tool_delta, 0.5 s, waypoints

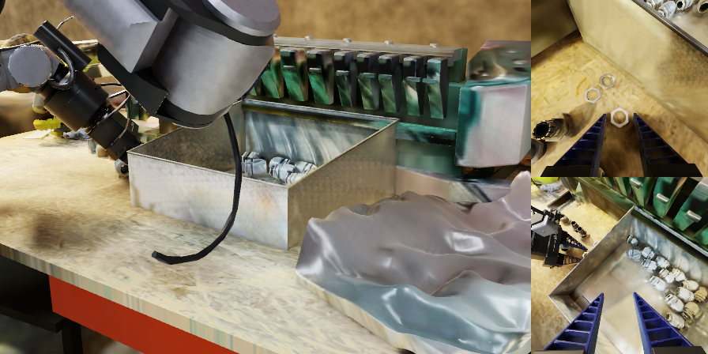R -58 167 961, -7 76 64, 99 -1 11, 44. L -187 332 1086, 73 67 10, 14 0 -99, 42. Camera 344, 0 30 95, 100 0 0

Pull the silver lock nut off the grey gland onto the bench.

R500499500500500500501 L505500487500500500502
